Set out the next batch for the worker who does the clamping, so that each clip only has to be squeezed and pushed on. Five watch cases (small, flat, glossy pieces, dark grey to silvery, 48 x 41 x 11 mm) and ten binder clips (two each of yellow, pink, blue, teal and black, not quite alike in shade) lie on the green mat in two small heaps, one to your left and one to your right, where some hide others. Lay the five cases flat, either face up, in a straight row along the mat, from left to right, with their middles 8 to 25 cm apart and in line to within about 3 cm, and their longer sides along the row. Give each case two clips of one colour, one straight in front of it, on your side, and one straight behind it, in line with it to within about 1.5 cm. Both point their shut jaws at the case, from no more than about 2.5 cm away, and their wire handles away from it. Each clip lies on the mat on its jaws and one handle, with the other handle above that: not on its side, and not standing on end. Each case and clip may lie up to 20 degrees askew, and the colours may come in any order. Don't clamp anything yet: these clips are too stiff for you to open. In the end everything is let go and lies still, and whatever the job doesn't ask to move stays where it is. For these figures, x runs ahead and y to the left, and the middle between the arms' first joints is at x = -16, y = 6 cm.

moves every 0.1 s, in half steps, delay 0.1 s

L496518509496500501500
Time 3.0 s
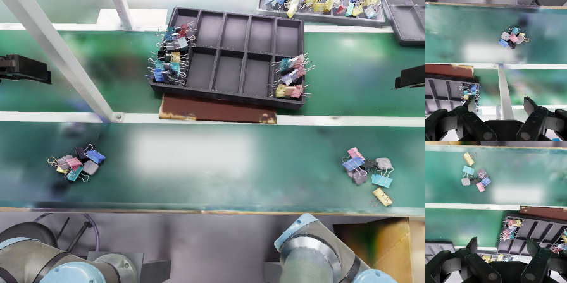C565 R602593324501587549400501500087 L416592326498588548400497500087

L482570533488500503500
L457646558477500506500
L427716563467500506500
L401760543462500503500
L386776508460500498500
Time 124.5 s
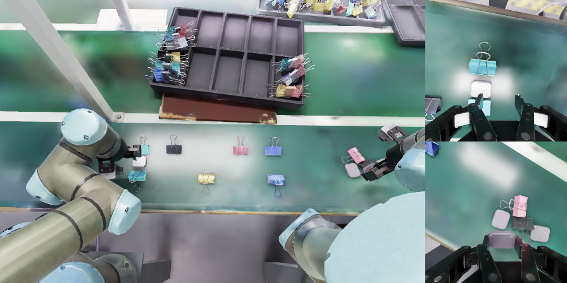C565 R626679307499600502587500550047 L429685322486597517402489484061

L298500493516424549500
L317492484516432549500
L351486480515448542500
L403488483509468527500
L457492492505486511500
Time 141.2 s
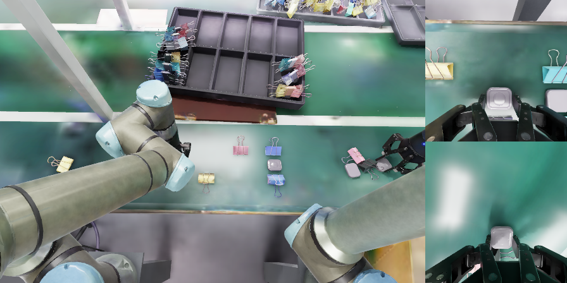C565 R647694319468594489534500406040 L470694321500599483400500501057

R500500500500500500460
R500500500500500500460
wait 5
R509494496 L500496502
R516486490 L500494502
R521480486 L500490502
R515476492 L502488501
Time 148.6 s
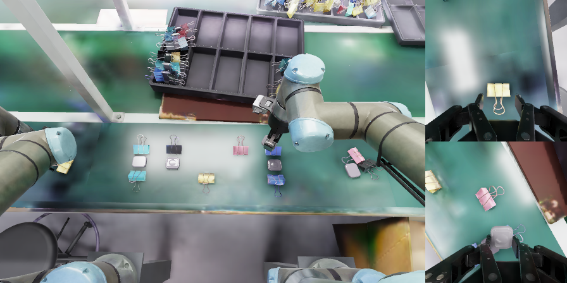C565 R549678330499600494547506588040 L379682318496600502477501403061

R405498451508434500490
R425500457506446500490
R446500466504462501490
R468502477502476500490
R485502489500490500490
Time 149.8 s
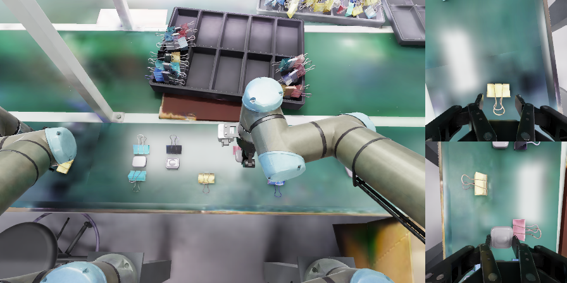C565 R530679320500600500502500600040 L379684318498600502478501403067

R500522498 L499514502501498496500
R500522498 L499512502500500494500
R500524498 L499516502
R500522498 L498516500
R500520498 L499514502
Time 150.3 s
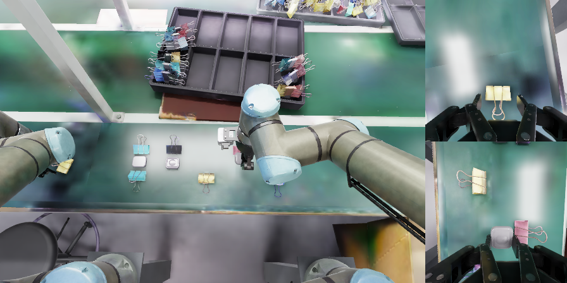C565 R530683320500600500502500600040 L378687318502600501478502402067

R500520498 L500516500
R500516498 L500512500
R500516498 L500512500
R500514498 L500510502
R500514498 L500510500
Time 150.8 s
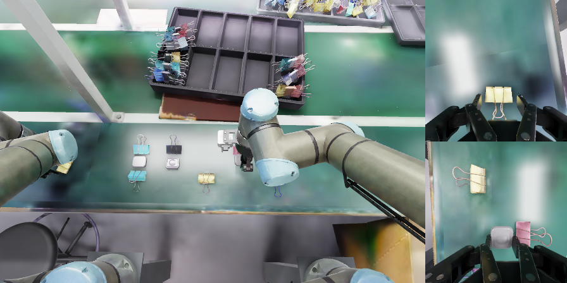C565 R530687320500600500502500600040 L378690318502600502478502402067

R500514498 L502508500
R500512498 L502508500
R500512498 L500508502
R500508498 L500506502
R500510498 L500506500
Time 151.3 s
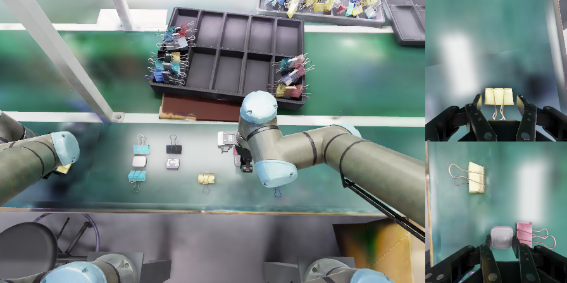C565 R530689321500600500502500600040 L378692318502600501478502402067

R500508498 L500504500
R500508498 L500506500
R500508498 L500504502
R500508498 L502504500
R499508496 L502504500
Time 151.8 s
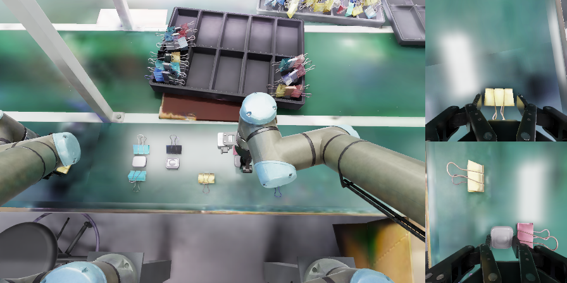C565 R530690321500600500502500600040 L378693318502600501478502402067

R499506496 L500504500
R500508498 L500504502
R500508498 L500504502
R500508498 L500504502
R499508496 L500506500
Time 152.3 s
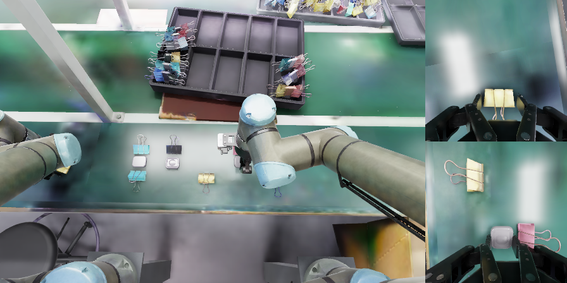C565 R530691321500600500502500600040 L378694318502600502478502402067

R500508498 L500506500
R500506498 L500504500
L500500502
hold
hold
R500502498500500500514 L500500502500500500460
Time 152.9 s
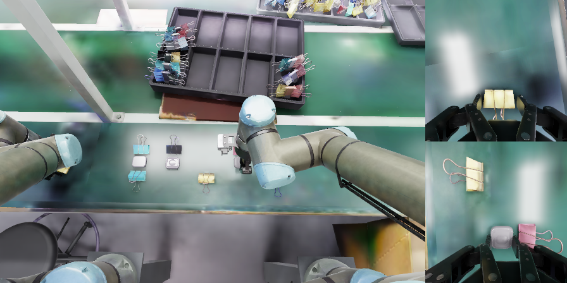C565 R530692320500600500502500600040 L378695318502600501478502402067

R500500498500500500513 L500500502500500500460
R500500498500500500513 L500500500500500500460
R500500500500500500509 L500500500500500500460
L500500500500500500460
L500500500500500500460
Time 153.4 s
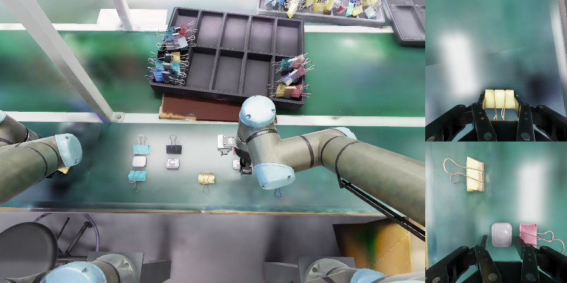C565 R530692320500600500502500600053 L378695319502600501478502402053

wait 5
R500494500 L500488500
R500490500 L500478500
R500486500 L500470500
R500486502 L500474500
R500488502 L500482502
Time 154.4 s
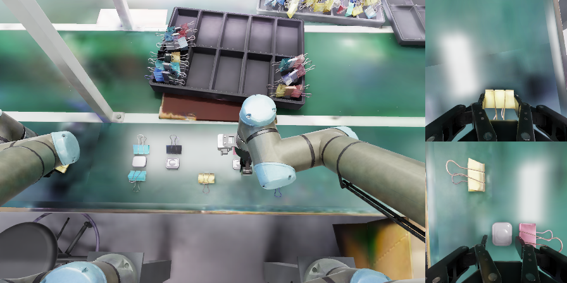C565 R530691320500600500502500600053 L378691318502600501478502402053

R500484502 L500482502
R499480502 L500480502
R499474502 L500474500
R500474502 L500474500
R500472502 L500474500
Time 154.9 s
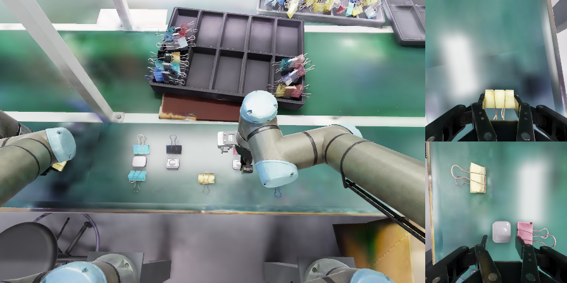C565 R530687320500600499502501600053 L378687318502600501478502402053

R500474502 L499474502
R499474502 L499474502
R500474502 L500474502
R500482502 L500482500
R500490502 L500492500
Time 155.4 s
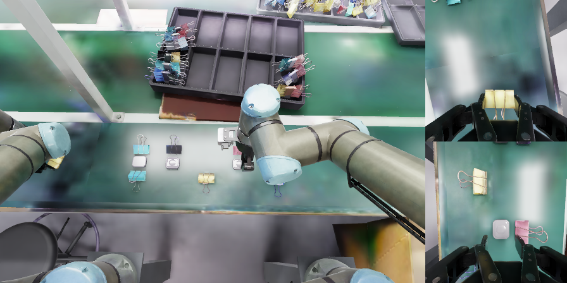C565 R530682320500600500502500600053 L378682318502600501478502402053

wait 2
R508498506500502500500
R534498520500510500500
R573500537500524500500
R614500552500538500500
R650500557500548498500
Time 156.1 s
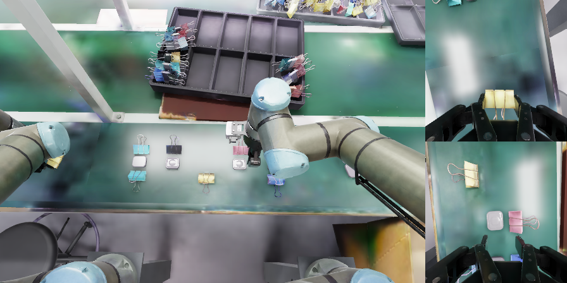C565 R538681324500600500511500599053 L378681319502600501478502402053

R680500554500554498500
R706502541498560499500
R720502523498566500500
R727502503498568500500
R724502481500568500500
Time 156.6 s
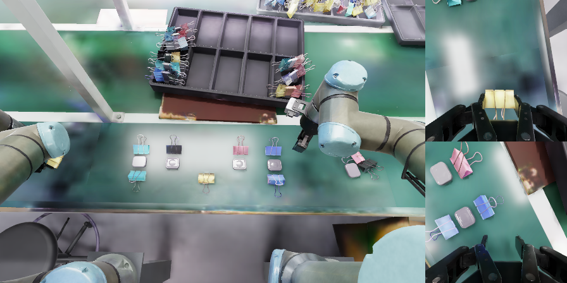C565 R581681334500600499553501585053 L379681319502600501478502402053

R713502461498564500500
R695502447498560500500
R668500439498554500500
R640500440500546500500
R602500448500534500500
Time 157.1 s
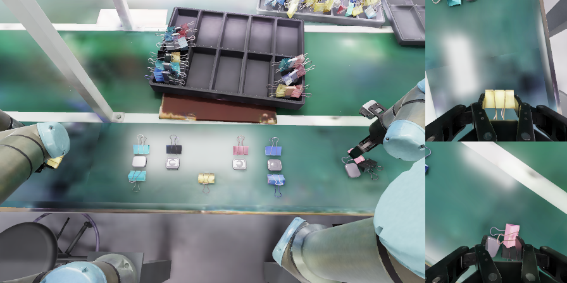C565 R625682325499600498586502551053 L378681319502600501478502402053

R561502464500522500500
R525500484500510500500
R505500495
hold
hold
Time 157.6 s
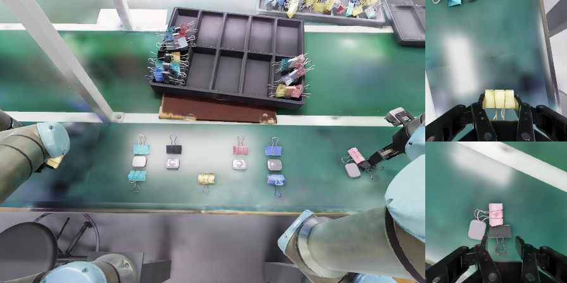C565 R636682319499600498592502539052 L379681319502600501478502402053

hold
L508498506500504500490
L532498527500514500490
L569498555500528498490
L611498580500542498490
L649498593498556499490
L684496594498566500490
L718496588498574500490
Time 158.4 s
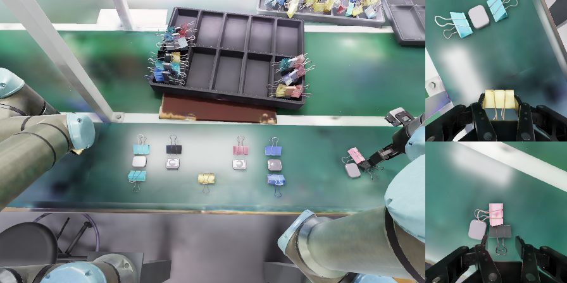C565 R636682319499600498592502539053 L400680333503600500451502413053

L742498570500578498490
L759500547500580498490
L765500521498580499490
L760500493498576500490
L744500470498572500490
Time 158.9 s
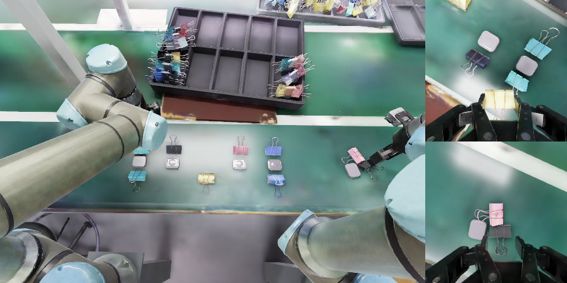C565 R636682319499600498592502539053 L461680345503600497408502462053

L717502452500564500490
L680500447498554500490
L634502450498540500490
L584500465498526500490
L537502483500512498490
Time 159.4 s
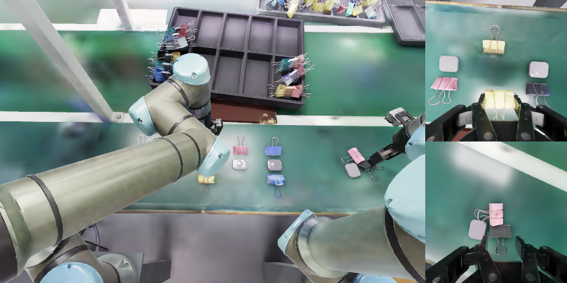C565 R636682319499600498592502539053 L498680334501600496400501500053

L511500495
hold
hold
hold
R500510500500498500514 L500514500
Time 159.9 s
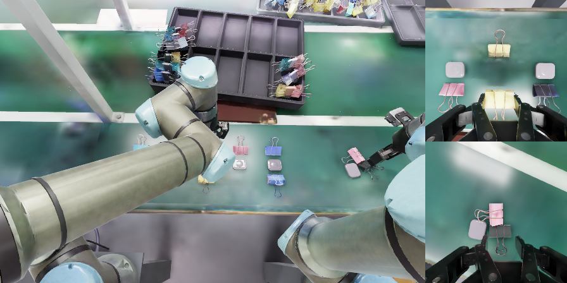C565 R636682319499600498592502539052 L499680334502600496400502501053

R500518500500498500514 L500524500
R500518500500498500514 L500522500
R500516500 L500520500
R500516500 L500520500
R500518500 L500524500
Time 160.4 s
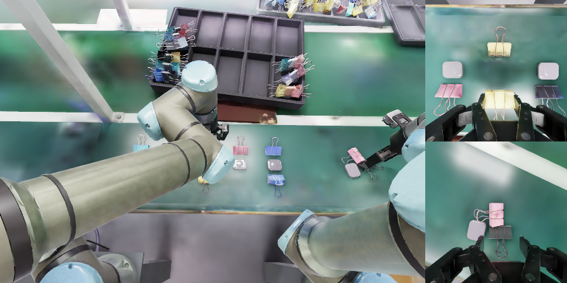C565 R636685319499600498592502540067 L500684334502600496400502501053

R500516500 L500520500
R500514500 L500520500
R500514500 L500520500
R500512500 L500518500
R500512500 L500514500
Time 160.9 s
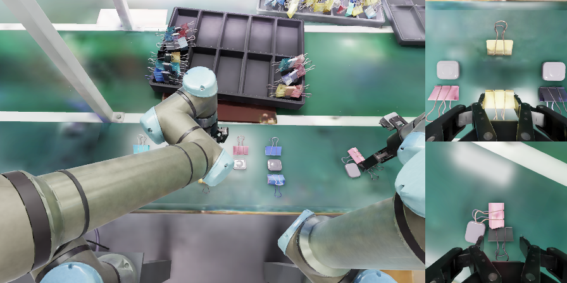C565 R636688319499600498592502540067 L500688334502600496400502501053

R500512500 L500514500
R500510500 L500512500
R500510500 L500512500
R500508500 L500510500
R500508500 L500510500
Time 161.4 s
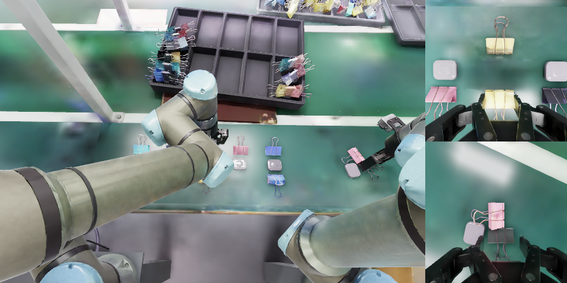C565 R636690319499600498592502540067 L500691334502600496400502501053

R500506500 L500508500
R500506500 L500508498
R500506500 L500508498
R500506500 L500508500
R500506500 L500508500
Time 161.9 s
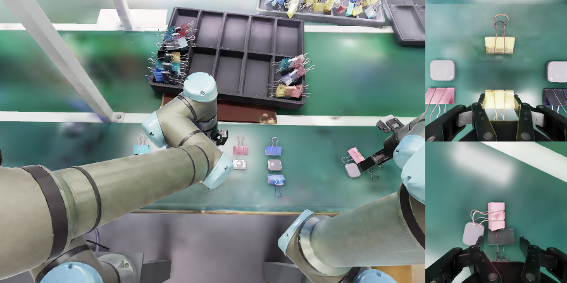C565 R636691319499600498592502540067 L499692334502600496400502501053

R500506500 L500508500
R500506500 L500506500
R500506500 L500506500
R500506500 L500506500
R500506500 L500508500
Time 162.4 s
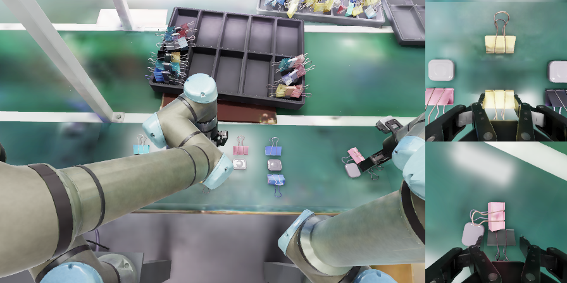C565 R636692319499600498592502540067 L500694334502600496400502501053

R500506500 L500508500
R500506500 L500508500
R500506500 L500506500
hold
hold
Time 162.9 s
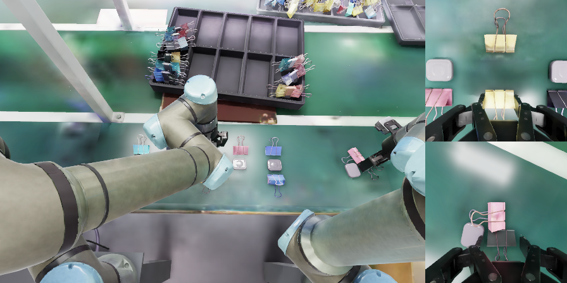C565 R636693319499600498592502540067 L500695334502600496400502501053

hold
hold
R500500500498500499460 L500502500500500500514
R500500500498500499460 L500500500500500500513
R500500500498500500460 L500500500500500502513
R502500501500500500460 L500500498500500502508
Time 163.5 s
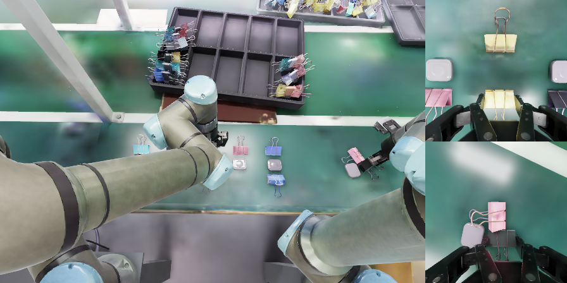C565 R636693318499600497592502540052 L500695334502600496400502501062

R500500500500500500460
R500500500500500500460
R500500500
hold
hold
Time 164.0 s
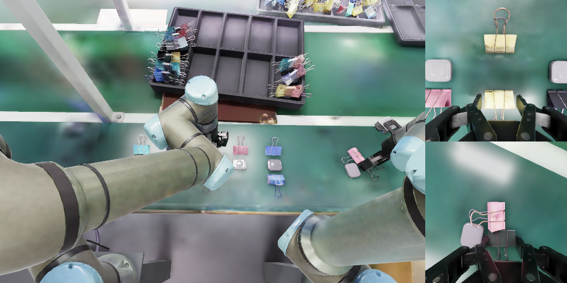C565 R636693318499600497592502540052 L499695334501600496400501501065

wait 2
R499488496 L500488502
R500476492 L499476502
R501466487 L499468502
R502474491 L499474502
R501474496 L499476504
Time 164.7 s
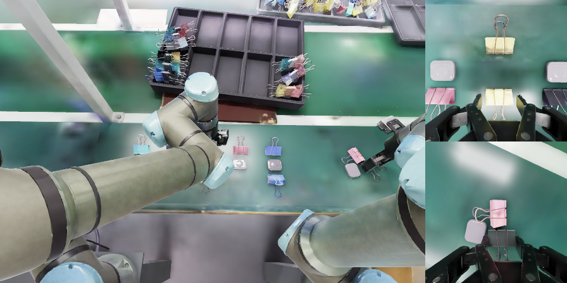C565 R635689317498600497592503540052 L499691334501600496400501501065

R502472501 L499472504
R502468501 L499470504
R502470501 L500470502
R502470500 L500472502
R502470501 L500470502
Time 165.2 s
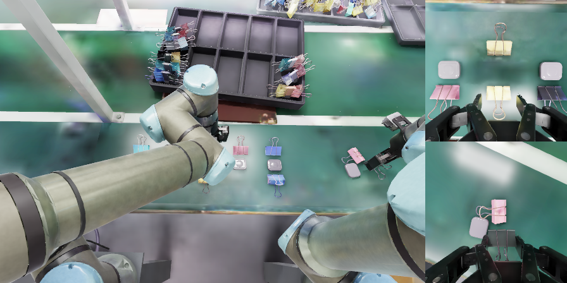C565 R635684317498600497592503540052 L499685334501600496400501501065

R502470501 L500472502
R502472501 L500472502
R502480501 L500482502
R500490500 L500490502
hold
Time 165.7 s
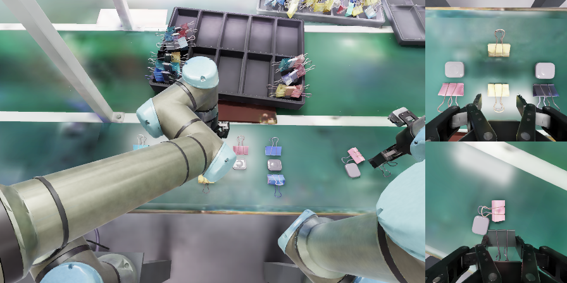C565 R636679317498600497592503540052 L499680334501600496400501501065

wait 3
L487498505
L455492519
L408484537
L358478550502500500500
L315472550
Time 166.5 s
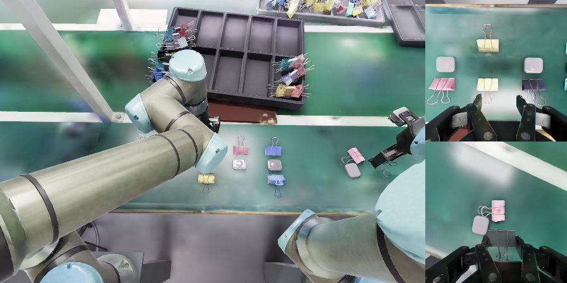C565 R636678317499600497592502540052 L489678339502600496400502502065

L284468542504500499500
L261464525
L251464500502500501500
L249464476
L261466452502500501500
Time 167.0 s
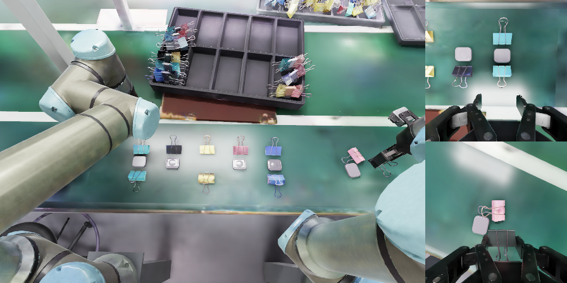C565 R636678317499600497592502540052 L433669344501600498400501502065

L282470435
L312474425502500501500
L350480426
L389486437
L434492457500500502500
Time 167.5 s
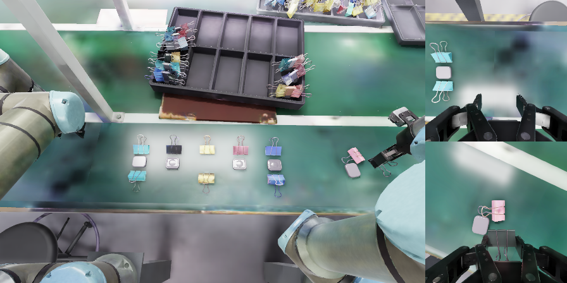C565 R636678317499600497592502540052 L395663331501600500400501502065

L472498478
L494500491
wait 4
R499500502
R490500511
R479498522500502498490
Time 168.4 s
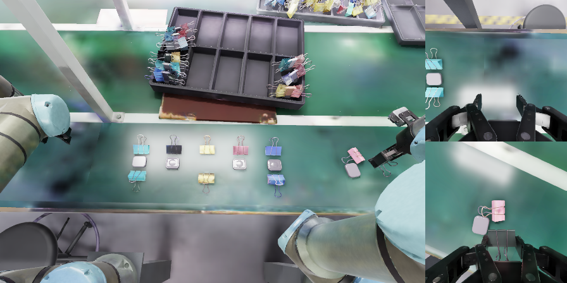C565 R635678317499600497592502540052 L389663327500600500400500502065

R466498535501504498490
R451498545501506498490
R435498553502506500490
R420498561500508500490
R407498564500510500490
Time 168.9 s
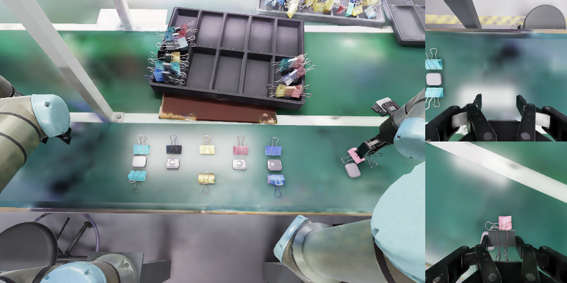C565 R625678326500600498593501537052 L389663327500600500400500502065

R391498566500510500490
R376498566500510500490
R361498563502512500490
R349498556502514500490
R335498549502514500490
